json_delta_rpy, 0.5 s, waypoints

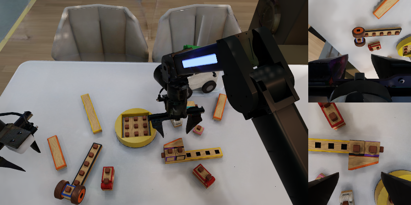R 388 -84 85, -22 0 -98, -7 100 1, 74. L 296 306 178, -25 -44 -86, 88 -47 -1, 51. Camera 5 27 702, 64 -7 -76, -11 -99 0

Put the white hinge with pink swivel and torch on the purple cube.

{"right": {"position": {"x": 67.5, "y": -22.7, "z": 1.0}, "rotation": {"roll": 1.0, "pitch": -20.3, "yaw": 5.4}, "grip": 0.68}, "left": {"position": {"x": 0.0, "y": -0.2, "z": -0.2}, "grip": 0.61}}
